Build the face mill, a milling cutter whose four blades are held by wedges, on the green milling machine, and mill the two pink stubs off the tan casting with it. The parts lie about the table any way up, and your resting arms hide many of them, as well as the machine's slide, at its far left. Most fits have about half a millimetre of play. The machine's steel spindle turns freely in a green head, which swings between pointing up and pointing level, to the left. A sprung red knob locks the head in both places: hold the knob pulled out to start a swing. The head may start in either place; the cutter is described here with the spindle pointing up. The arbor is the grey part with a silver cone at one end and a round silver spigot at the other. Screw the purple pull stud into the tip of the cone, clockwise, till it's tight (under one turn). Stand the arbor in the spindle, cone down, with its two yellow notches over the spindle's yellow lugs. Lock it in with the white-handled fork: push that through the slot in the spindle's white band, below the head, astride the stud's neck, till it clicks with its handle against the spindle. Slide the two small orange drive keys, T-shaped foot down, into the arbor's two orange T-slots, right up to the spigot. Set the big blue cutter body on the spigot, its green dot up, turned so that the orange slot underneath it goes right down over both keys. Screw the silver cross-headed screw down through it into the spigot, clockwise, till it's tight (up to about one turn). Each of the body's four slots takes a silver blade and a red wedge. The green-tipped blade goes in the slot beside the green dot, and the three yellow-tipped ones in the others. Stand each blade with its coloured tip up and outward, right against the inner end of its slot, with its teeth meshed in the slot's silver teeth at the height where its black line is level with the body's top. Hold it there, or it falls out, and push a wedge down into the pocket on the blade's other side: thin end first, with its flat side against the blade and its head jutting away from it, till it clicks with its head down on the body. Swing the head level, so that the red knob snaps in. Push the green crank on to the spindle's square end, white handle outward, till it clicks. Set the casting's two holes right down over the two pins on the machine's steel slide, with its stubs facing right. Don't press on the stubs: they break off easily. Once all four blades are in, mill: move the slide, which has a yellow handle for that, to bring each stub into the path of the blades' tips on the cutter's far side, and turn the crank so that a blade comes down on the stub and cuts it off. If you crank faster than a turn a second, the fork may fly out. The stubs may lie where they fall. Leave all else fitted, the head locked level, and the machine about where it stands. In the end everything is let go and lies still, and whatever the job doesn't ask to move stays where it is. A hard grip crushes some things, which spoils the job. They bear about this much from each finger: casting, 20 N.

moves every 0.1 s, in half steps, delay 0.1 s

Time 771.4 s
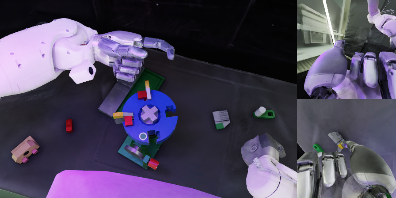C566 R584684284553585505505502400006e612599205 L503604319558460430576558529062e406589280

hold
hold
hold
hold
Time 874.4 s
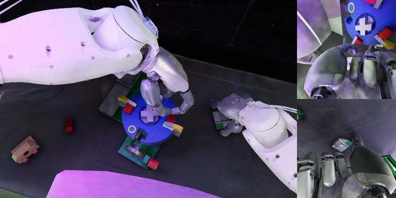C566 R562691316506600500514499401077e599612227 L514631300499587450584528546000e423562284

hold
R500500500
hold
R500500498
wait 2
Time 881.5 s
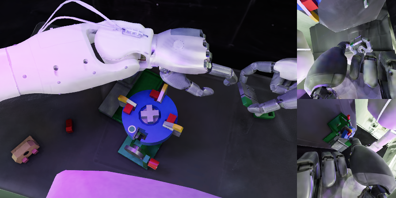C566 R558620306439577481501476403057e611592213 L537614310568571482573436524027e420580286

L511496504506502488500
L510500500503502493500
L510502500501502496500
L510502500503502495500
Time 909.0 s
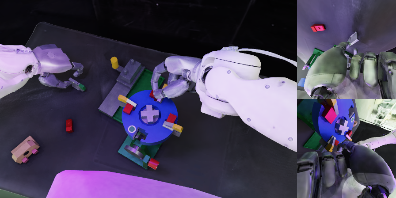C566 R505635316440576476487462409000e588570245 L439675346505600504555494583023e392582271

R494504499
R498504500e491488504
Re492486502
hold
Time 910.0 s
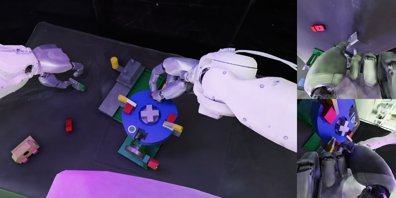C566 R504636316440576476487461409000e586568246 L439675346505600504555494583023e392582271

R500506500
R500506500
R500508500
R500508500e493492504
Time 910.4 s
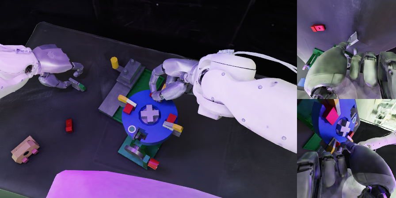C566 R504638316440576476487461409000e586569247 L439675346505600504555494583023e392582271

R500506500e493492504
R500506500
R500510500
R500500500
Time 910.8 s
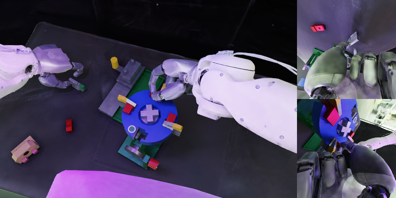C566 R503638316439576477487462409000e585568247 L439675346505600504555494583023e392582271

R500500500
hold
hold
hold
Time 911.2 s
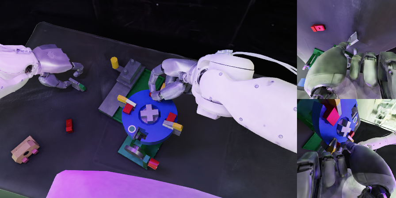C566 R503638316440576476487461409000e585568247 L439675346505600504555494583023e392582271

R502504498
R503506495
R511504493
R517504492
R519504492
R516504490
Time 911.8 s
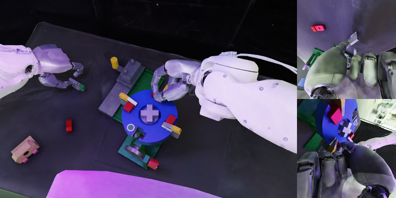C566 R505638315439576477487462408000e587568246 L439675346505600504555494583023e392582271

R512504491
R510504492
R510504490
R510504490
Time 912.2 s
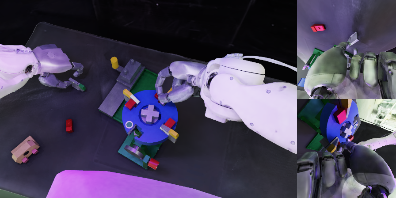C566 R508638314439576477487462408000e588568244 L439675346505600504555494583023e392582271

R508504492
R508506492
R506506492
R506504492
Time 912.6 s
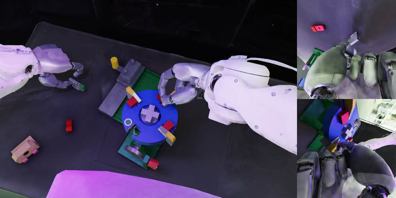C566 R509638313439576477487462408000e590568243 L439675346505600504555494583023e392582271

R506504490
R506506490
R506506490
R504504489
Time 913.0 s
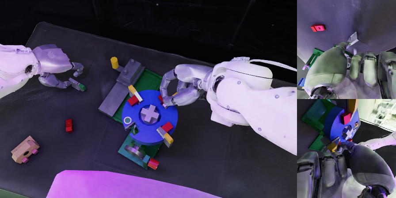C566 R511638313439576477487462408000e591567242 L439675346505600504555494583023e392582271

R504504489
R506506488
R504506489
R504504489
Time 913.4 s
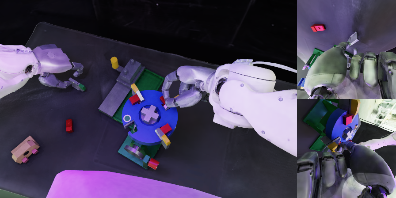C566 R512638312439576478486462408000e592567241 L439675346505600504555494583023e392582271

R502504491
R500506492
R500506492
R499504494
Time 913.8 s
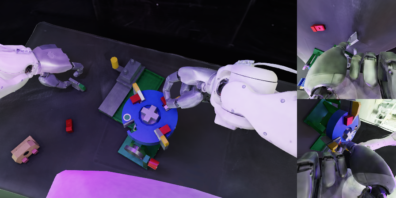C566 R512638311439576478486462408000e592567241 L439675346505600504555494583023e392582271

R499504494
R498506492
R498506492
R499504494
R499504494
R499486494
R498466492
R500472500
R500492502
hold
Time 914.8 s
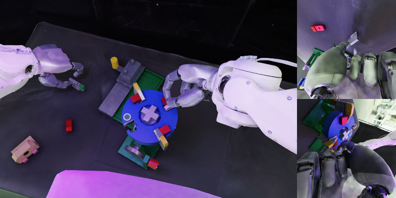C566 R512634310440576476487461409000e593565240 L439675346505600504555494583023e392582271

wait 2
R500502500498502500500
R498504502496504499500
R497506503493504497500
R496506501493502497500
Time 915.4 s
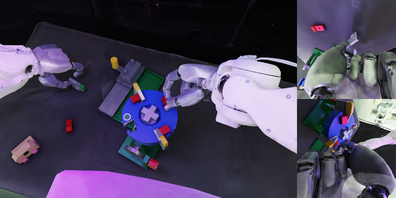C566 R512635310440576476485459410000e592565240 L439675346505600504555494583023e392582271

R497506503493502497500
R497506503493504497500
R498508500493504497500
R498508502493504497500
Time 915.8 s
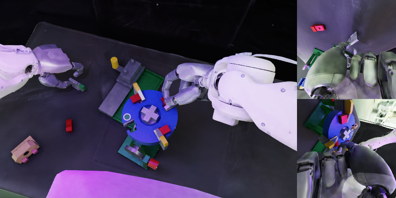C566 R511636311441576473482455412000e590565242 L439675346505600504555494583023e392582271

R497506503493502497500e482484510
R498504500e483480506
hold
hold
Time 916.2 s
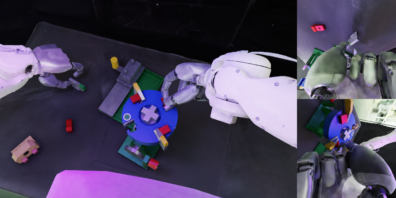C566 R511637311442576471481453414000e587563243 L439675346505600504555494583023e392582271

hold
hold
R498502500
R498506500
R500506500
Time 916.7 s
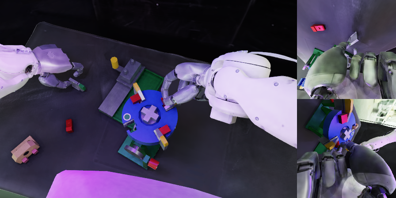C566 R511637311441576471481453414000e587563244 L439675346505600504555494583023e392582271

R500506500
R500508500
R502510500e492492502
R500500500
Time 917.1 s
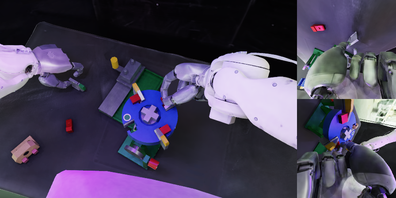C566 R510638312441575472481453414000e587563244 L439675346505600504555494583023e392582271

R500500500500500500500
hold
hold
hold
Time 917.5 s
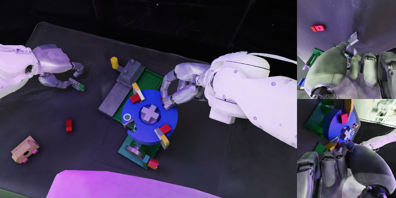C566 R510638312441575472481453414000e586562244 L439675346505600504555494583023e392582271

hold
R502504498500500498500
R503504495499500496500
R506504492
R506504490
R508504490
R508504490
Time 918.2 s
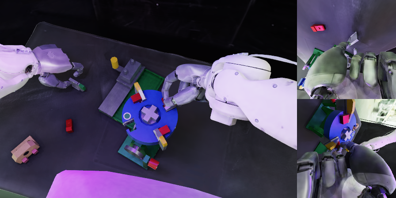C566 R511638311441576472480453414000e587561243 L439675346505600504555494583023e392582271

R506504490e497488497
R504504491e495488497
R502504491
R502504491
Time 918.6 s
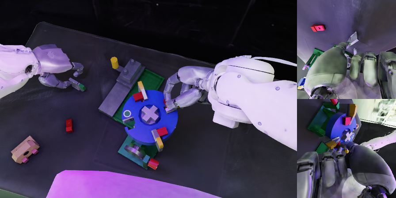C566 R512638310442576473480454414000e587560242 L439675346505600504555494583023e392582271

R504504491
R504504489
R504504489
R504504489
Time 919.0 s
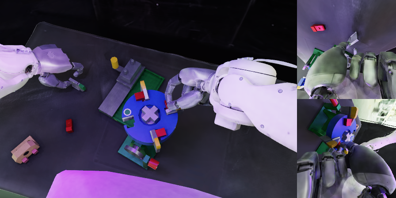C566 R513638309442576473480454414000e588559241 L439675346505600504555494583023e392582271

R502504489
R502504489
R503504487
R502504489
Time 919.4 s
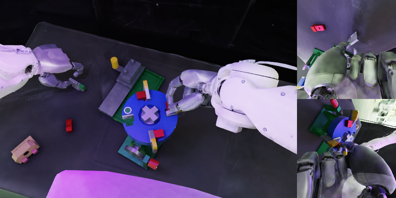C566 R514638308442576473480454414000e589559241 L439675346505600504555494583023e392582271

R499504494
R499504496e492492502
R499504494e492492502
R499504494
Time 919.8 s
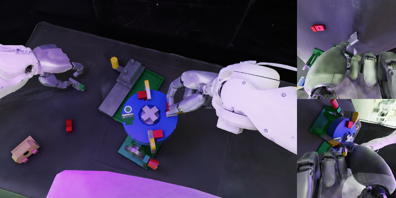C566 R514638307442576473480454414000e588558240 L439675346505600504555494583023e392582271

R499504496
R499504496
R499504494
R499504494
R499484494
R499464494
R500472502
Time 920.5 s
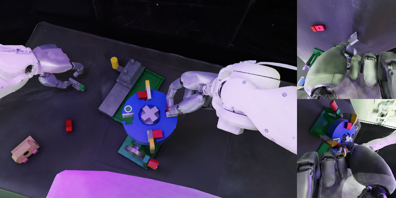C566 R514636306442576471480453414000e588557240 L439675346505600504555494583023e392582271

R500492502
hold
hold
L501500487500506500500
L501502475500510500500
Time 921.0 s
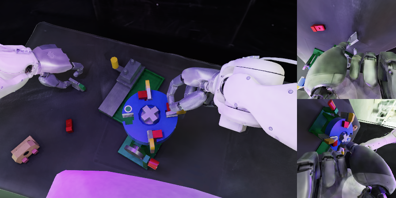C566 R514633306442576472480453414000e588556239 L439675345505600504556494583023e392582271

L498502474500512502500
L498500474498512502500
L498500474498512500500
L498500480500510500500
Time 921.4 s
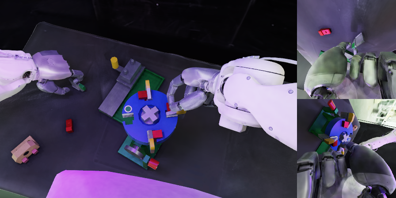C566 R514633306442576472480453414000e588556239 L439676339504600503563495577023e390581269

L500500480500510502513
L501500475500510502513
L498500474500512500506
L498502474498512500500
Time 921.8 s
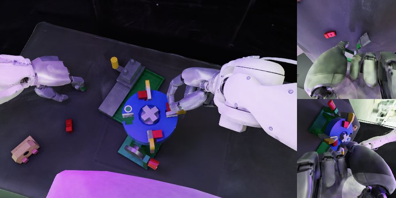C566 R514633306442576472480453414000e588556239 L438676334503600503569496572035e388580267

L498502474498512502500
L500500480500510502500
L500500482500508500500
L499500476500510500500
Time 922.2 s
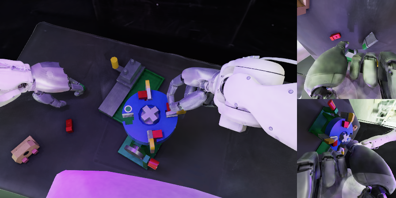C566 R514633306442576472480453414000e588556239 L438676329503600502575497566035e387580265

L498500474500512502500
L498502474498512502500
L500502473498512500500
L500500480500510500500
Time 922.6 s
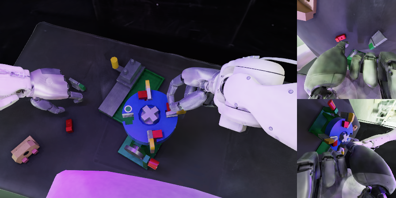C566 R514633306442576472480453414000e588556239 L438677324501600501580498560035e385579264

L500500480500510500500
L499502476498512502500e500488498
L499502476498510502500e500488500
L501498479500510500500
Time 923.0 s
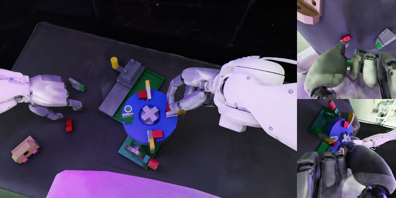C566 R514633306442576472480453414000e588556239 L438677319501600500585500553035e384578262

L500500480500510500500
L500502482500508500500
L499502486500506500500
L499504488500506502500
